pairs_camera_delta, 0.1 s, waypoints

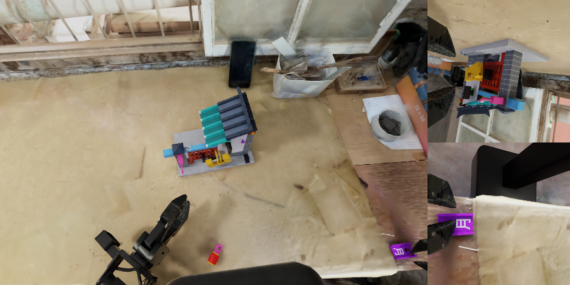R 532 300 625, -49 42 76, -12 -90 42, 20. L -70 153 628, 55 -71 43, -6 -55 -84, 45. Camera 718, 0 -40 -91

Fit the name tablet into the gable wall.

R: position x=-6 y=+4 z=+7 rotation rx=+0.3 ry=-0.2 rz=-0.3 grip=-1 | L: position x=+0 y=+0 z=+0 rotation rx=+0.0 ry=+0.2 rz=+0.2 grip=+1
